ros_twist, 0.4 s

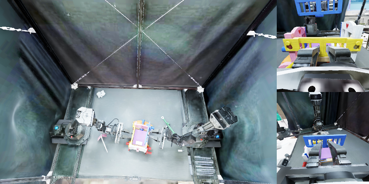R -40 -82 202, 24 97 -9, 97 -24 -5, 15. L -31 37 96, -18 -98 1, -98 18 0, 15. Camera -262 9 1215, 47 -1 -88, 2 -100 2

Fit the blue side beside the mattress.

right_twist: {linear: {x: -0.012, y: -0.004, z: -0.046}, angular: {x: 0.03, y: -0.04, z: 0.05}}
right_gripper: {position: 0.000}
left_twist: {linear: {x: 0.000, y: 0.000, z: 0.000}, angular: {x: 0.00, y: 0.00, z: 0.00}}
left_gripper: {position: 0.000}
